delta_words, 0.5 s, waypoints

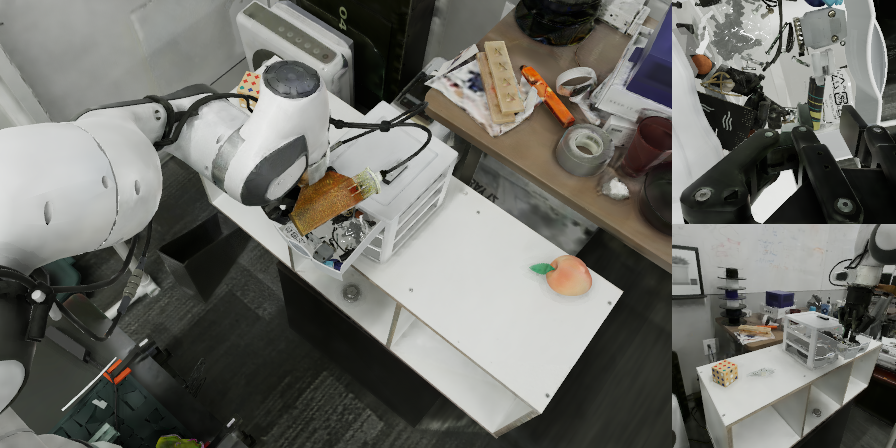R -54 866 470, -1 100 0, -83 0 -55, 29. Camera 1333, 0 89 46, 100 0 0

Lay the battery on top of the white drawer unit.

R down 49 near 1 tipaway 0 close 5
